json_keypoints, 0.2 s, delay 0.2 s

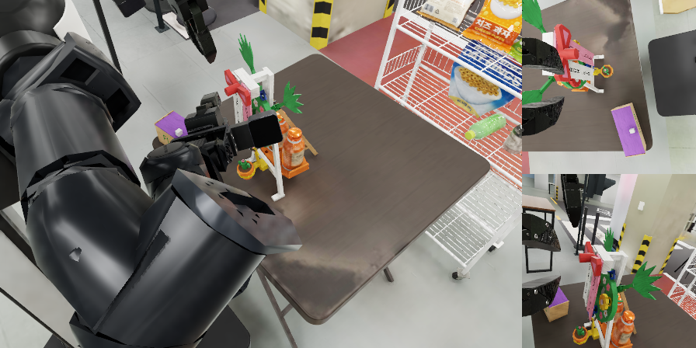R 281 -118 263, 60 67 -45, -6 -52 -85, 35. L 350 26 288, 21 -4 -98, 15 99 -1, 36. Camera -38 -644 820, 39 49 -78, 78 -63 0
{"right": {"points": [209.1, -197.9, 316.3, 282.5, -103.7, 286.2, 279.0, -132.1, 239.2]}, "left": {"points": [324.7, 30.8, 405.0, 353.8, 54.0, 287.5, 345.6, -1.4, 287.9]}}

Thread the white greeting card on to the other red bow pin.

{"done": true}
